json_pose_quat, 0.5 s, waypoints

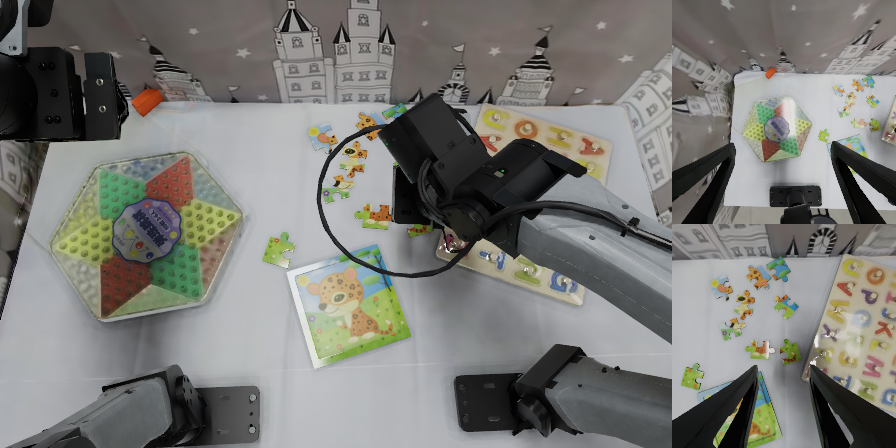R 259 -95 123, 45 -1 -89, -6 -100 -2, 53. L 271 271 314, 47 0 -88, 0 -100 0, 98. Camera 10 38 684, 35 -3 -94, -4 -100 1
{"right": {"position": [0.259, -0.095, 0.123], "rotation": [0.001, -0.972, 0.029, -0.234], "gripper": 0.053}, "left": {"position": [0.271, 0.271, 0.314], "rotation": [0.002, 0.970, 0.002, 0.243], "gripper": 0.098}}

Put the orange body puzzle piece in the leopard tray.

{"right": {"position": [0.267, -0.041, 0.046], "rotation": [0.004, -0.961, 0.068, -0.267], "gripper": 0.052}}
